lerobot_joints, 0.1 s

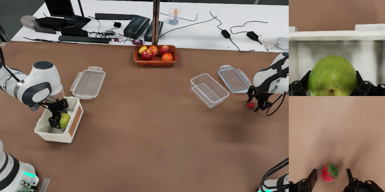R joints -4 18 -1 -143 0 160 63, 467 -578 23, 0 0 -100, -92 -39 0, 61. L joints -10 -2 -10 -166 9 157 -114, 284 443 38, -11 9 -99, 99 -4 -11, 81. Camera -186 -20 863, 63 5 -78, 7 -100 0
{"right_j1.pos": -4.4, "right_j2.pos": 17.7, "right_j3.pos": -0.7, "right_j4.pos": -142.6, "right_j5.pos": -0.2, "right_j6.pos": 160.2, "right_j7.pos": 62.5, "right_grip.pos": 69, "left_j1.pos": -10.1, "left_j2.pos": -1.6, "left_j3.pos": -9.9, "left_j4.pos": -165.7, "left_j5.pos": 8.6, "left_j6.pos": 157.0, "left_j7.pos": -114.3, "left_grip.pos": 91}

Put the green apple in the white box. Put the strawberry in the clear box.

{"right_j1.pos": -4.3, "right_j2.pos": 18.7, "right_j3.pos": -0.8, "right_j4.pos": -141.8, "right_j5.pos": -0.1, "right_j6.pos": 160.4, "right_j7.pos": 63.0, "right_grip.pos": 68, "left_j1.pos": -10.1, "left_j2.pos": -1.6, "left_j3.pos": -9.9, "left_j4.pos": -165.7, "left_j5.pos": 8.6, "left_j6.pos": 157.0, "left_j7.pos": -114.3, "left_grip.pos": 45}
